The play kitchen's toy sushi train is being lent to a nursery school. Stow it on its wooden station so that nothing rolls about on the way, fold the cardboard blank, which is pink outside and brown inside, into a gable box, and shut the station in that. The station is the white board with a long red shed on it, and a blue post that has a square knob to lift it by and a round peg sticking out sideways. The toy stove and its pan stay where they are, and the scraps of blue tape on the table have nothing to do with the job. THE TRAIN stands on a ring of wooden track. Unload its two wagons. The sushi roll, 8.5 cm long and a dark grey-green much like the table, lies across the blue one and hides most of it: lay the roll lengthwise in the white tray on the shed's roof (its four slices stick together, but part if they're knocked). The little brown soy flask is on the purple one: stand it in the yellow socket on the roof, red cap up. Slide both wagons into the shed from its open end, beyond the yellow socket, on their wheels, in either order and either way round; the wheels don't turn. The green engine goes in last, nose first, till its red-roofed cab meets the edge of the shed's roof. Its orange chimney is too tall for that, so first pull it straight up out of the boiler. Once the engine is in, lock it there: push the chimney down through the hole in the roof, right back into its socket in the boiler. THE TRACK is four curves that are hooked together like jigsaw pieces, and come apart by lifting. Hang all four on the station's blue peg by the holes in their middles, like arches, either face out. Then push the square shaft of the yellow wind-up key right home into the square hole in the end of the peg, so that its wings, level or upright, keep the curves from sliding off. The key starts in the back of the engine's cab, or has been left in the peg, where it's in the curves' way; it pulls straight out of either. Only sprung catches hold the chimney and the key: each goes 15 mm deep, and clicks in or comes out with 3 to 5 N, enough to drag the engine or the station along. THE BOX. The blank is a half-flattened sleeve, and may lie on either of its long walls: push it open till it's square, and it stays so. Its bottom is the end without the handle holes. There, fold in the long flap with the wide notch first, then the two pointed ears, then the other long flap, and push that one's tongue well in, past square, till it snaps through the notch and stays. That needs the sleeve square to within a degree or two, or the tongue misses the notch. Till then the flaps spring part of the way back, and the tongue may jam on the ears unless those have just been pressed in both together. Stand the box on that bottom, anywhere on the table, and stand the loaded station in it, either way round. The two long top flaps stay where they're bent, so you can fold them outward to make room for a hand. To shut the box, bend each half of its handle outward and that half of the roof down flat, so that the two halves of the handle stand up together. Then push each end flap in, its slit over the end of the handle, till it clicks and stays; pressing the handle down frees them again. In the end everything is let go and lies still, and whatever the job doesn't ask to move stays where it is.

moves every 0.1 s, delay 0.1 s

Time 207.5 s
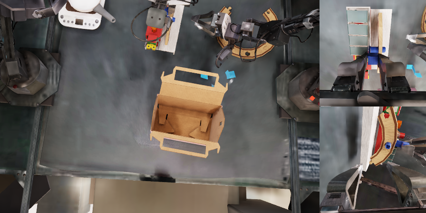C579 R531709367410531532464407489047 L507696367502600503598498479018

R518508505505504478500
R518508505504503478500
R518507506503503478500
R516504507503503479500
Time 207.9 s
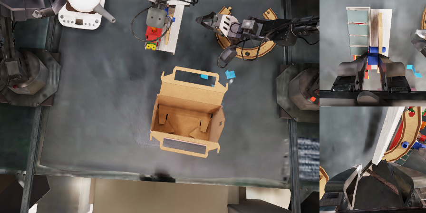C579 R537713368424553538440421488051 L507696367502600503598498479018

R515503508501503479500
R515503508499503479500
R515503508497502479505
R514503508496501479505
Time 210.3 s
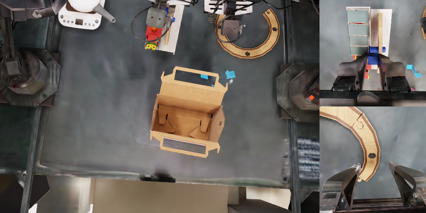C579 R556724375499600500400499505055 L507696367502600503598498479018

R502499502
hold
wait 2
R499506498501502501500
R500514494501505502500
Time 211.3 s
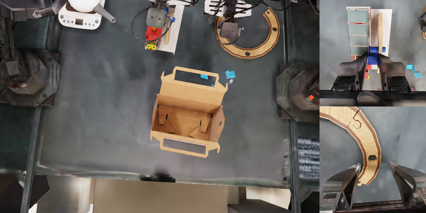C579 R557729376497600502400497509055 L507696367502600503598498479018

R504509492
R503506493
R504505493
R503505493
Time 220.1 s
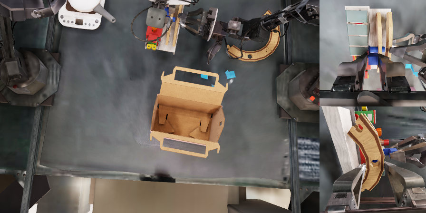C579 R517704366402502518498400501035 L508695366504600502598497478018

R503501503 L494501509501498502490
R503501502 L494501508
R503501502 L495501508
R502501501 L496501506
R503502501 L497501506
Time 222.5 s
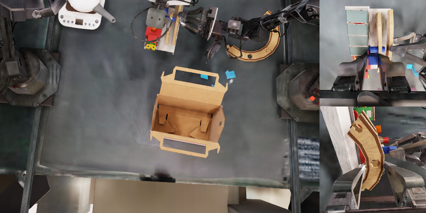C579 R517704367402502520498400501035 L507696367503600503598498479018

R490504497
R489504496
R487503497
R488503498
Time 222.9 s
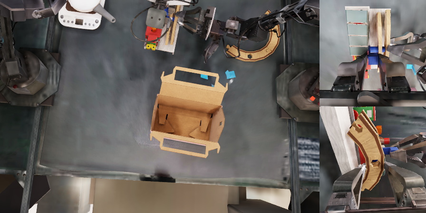C579 R515704367402502520498400501035 L507696367502600503598498479018

R487502497
R485501496 L502499498
R485501494 L503499497
R487501493 L504499496
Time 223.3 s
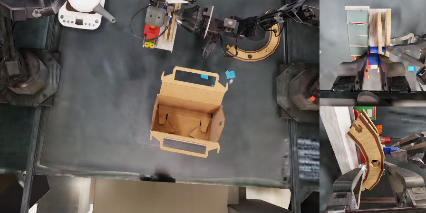C579 R514704369402503522497400500035 L506696369501600504598500480018

R488501491 L505499494
R489501490500497501490 L505500493
R489501490500497501490 L505499494
R489501490500497501490 L505499494
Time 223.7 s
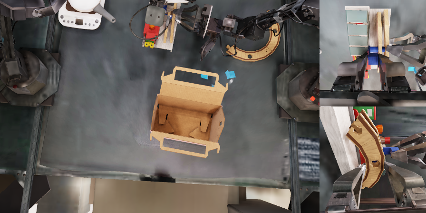C579 R514704370402503522497400501035 L506696369501600504598500480018

R489501490500497501490 L504499494
R490501490500497500490 L504499494
R492500491 L504499495
R493501492 L503499496
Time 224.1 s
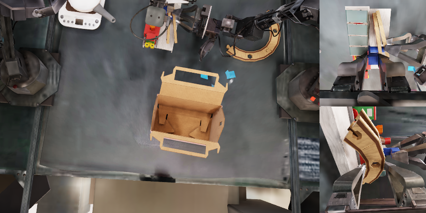C579 R513704369402502522498400501035 L506696368501600503598499480018

R493500492 L503498497
R493500492 L503498497
R493499493 L503499497
R493500492 L503499496
R493499492 L503498497
R493499492 L503498497
R493499492 L503498497
R493499492 L503498497
R493499492 L503498496
R493499492 L503498497
R493499492 L503498496
R493499492 L503498497
R493499492 L503498497
R498498493 L503498497
R502497494500499501490 L503498497
R507496495 L503498496
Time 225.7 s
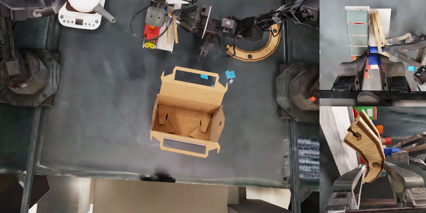C579 R513705369402503522497400501035 L506696368501600503598499480018

R510495496501501501490 L502498497
R510495498501504500490
R509495498501507501490 L498498502
R507496498501510501490 L495499503
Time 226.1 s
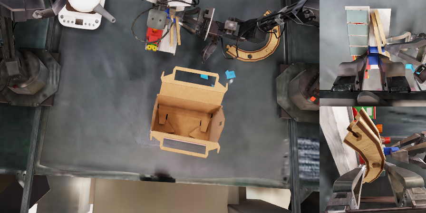C579 R515704368403502524498400500035 L508696366503600503598497478018

R504497495500511501490 L494499506
R503498495500512501490 L495499506
R504498497499512501490 L495499506
R505498499499513501490 L496499505
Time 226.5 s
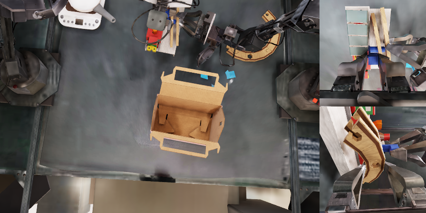C579 R516704367407501537499400500035 L508696365503600503598498478018

R506498500499514501490 L498499504
R504499500499511501490 L498499503
R502499500499507501490
R499501501500504501490
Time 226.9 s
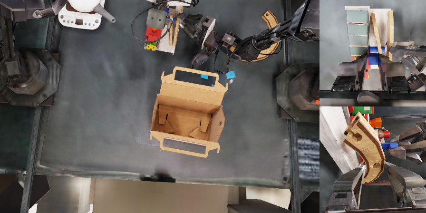C579 R517704367413501550500400501034 L507696367502600503598498479018

R497502501500501500490
R496502500
R497501500
R498502499
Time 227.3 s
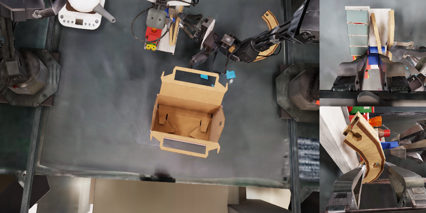C579 R516704367414501552500400502034 L507696367503600503598498479018

R498501500
R498501500
R498501500
hold
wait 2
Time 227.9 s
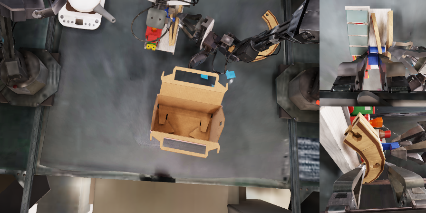C579 R516704367414501551500400502034 L507696367503600503598498479018

hold
R499501499
R499501498
R499501498
R499500498
R499500498
hold
R499500499
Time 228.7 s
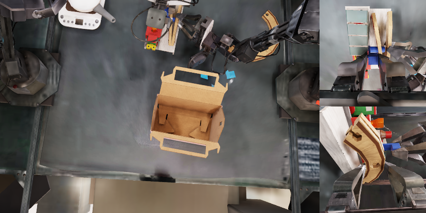C579 R516704367414501551500400502034 L507696367503600503598498479018

R498501499
R497500500
R496500500
R497500501
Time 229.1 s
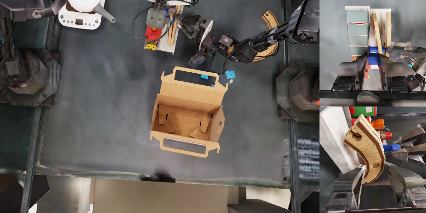C579 R515704367414501551500400502034 L507696367503600503598498479018

R497500501
R497500500
R497500500
R498500500
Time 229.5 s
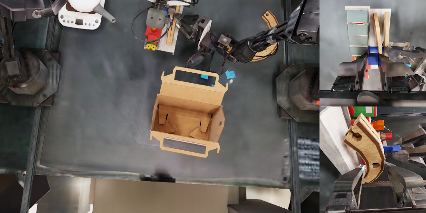C579 R514704367414501551500400502034 L507696367503600503598498479018

hold
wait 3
R496500500
R493501501
R491501501
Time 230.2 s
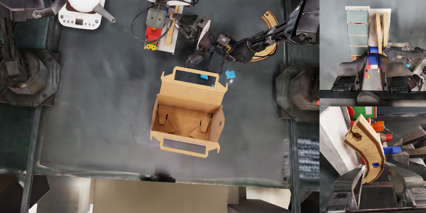C579 R513704367414501551500400502034 L507696367503600503598498479018

R491500501
R494499501
R497499500
hold
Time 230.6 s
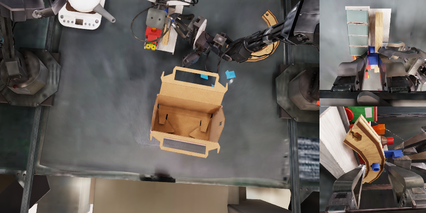C579 R510705367414501551500400502034 L507696367502600503598498479018

hold
R500499500500500501514
R500499500500500501513
R500500500500500500511
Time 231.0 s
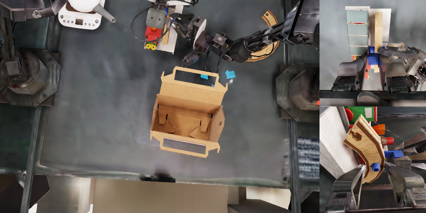C579 R510704367414501551500400502040 L507696367502600503598498479018

hold
hold
hold
R508498496500500501500
R515495492501500502500
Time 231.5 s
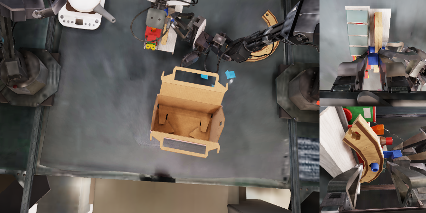C579 R510704367414500551501400501046 L507696367502600503598499479018

R526498485500500501500
R534498481498500501500
R526499486
R526501490493501497500
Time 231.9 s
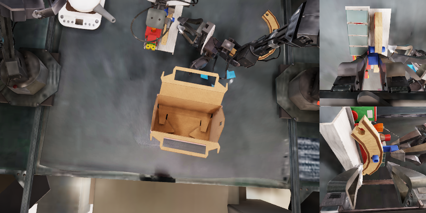C579 R518705362414501551500400502046 L507696367502600503598498479018

R529504491489501494500
R531506492484501491500
R530507493481501490500
R531508495480503490500
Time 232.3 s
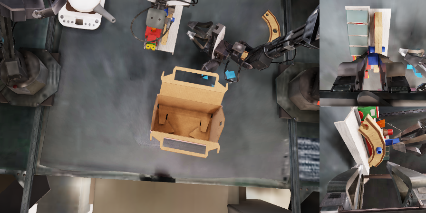C579 R526707358415514550494402517046 L507696367502600503598498479018

R533508498480504490500
R534509499480506490505
R534510499480507489505
R534511498480507489500
